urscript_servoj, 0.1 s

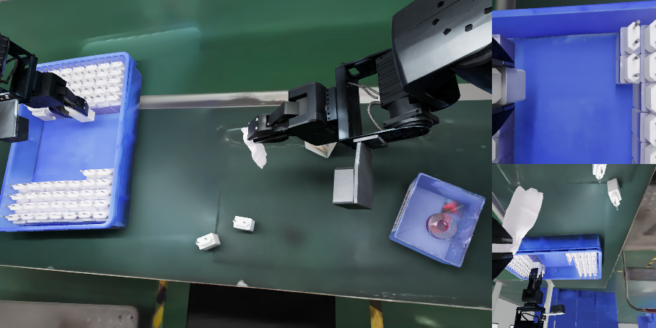R joints 59 -120 -31 -113 28 -36 -16, 341 -119 273, 0 87 -50, 1 50 87, 9. L joints -79 52 -96 -66 -46 -64 -42, 469 352 129, 3 -1 -100, -6 100 -1, 36. Camera 160 -194 715, 28 20 -94, 5 -98 -19
servoj([1.0211, -2.0938, -0.5414, -1.9678, 0.4950, -0.6306, -0.2779]) # right
rq_move(233) # right
servoj([-1.3776, 0.9016, -1.6751, -1.1507, -0.7964, -1.1138, -0.7377]) # left
rq_move(168) # left

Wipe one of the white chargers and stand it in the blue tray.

rq_move(255) # right
servoj([-1.3341, 0.8649, -1.6912, -1.0936, -0.8703, -1.0964, -0.6640]) # left
rq_move(255) # left
